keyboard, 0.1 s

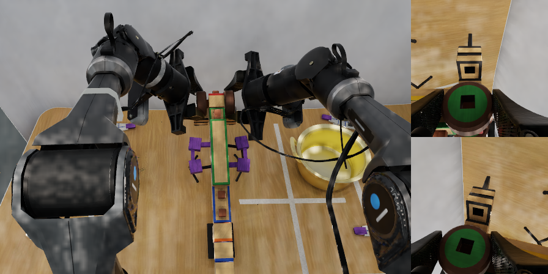R 55 484 454, -52 74 43, 3 52 -85, 51. L -19 480 449, 49 82 30, -5 -32 95, 51. Camera 661, 0 80 60, 100 0 0

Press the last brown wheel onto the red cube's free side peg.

R> x13 L> a1 x10
